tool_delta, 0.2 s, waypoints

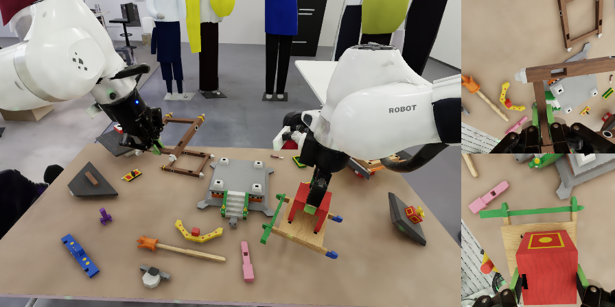R 202 428 428, -6 100 1, 42 1 91, 69. L -175 358 527, 31 94 17, 40 -29 87, 12. Camera 577, 1 57 82, 100 -2 0

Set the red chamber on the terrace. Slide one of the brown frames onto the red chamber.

R514503486502502519460 L488520470492492512488
